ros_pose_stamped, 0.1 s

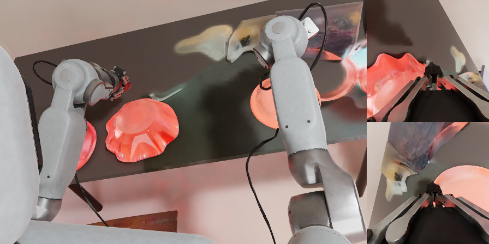R 733 -154 66, 53 8 -85, -63 -63 -45, 0. L 637 265 111, 61 2 -79, 69 -49 53, 0. Camera -6 -190 844, 55 29 -79, 16 -96 -24
right_pose: {position: {x: 0.7327, y: -0.1543, z: 0.0657}, orientation: {x: -0.873, y: 0.402, z: -0.230, w: 0.154}}
right_gripper: {position: 0.0000}
left_pose: {position: {x: 0.6366, y: 0.2654, z: 0.1114}, orientation: {x: 0.815, y: 0.480, z: 0.285, w: 0.156}}
left_gripper: {position: 0.0000}

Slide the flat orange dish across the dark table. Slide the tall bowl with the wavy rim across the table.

right_pose: {position: {x: 0.7398, y: -0.1510, z: 0.0626}, orientation: {x: -0.874, y: 0.408, z: -0.219, w: 0.149}}
left_pose: {position: {x: 0.6424, y: 0.2663, z: 0.1107}, orientation: {x: 0.815, y: 0.486, z: 0.276, w: 0.152}}
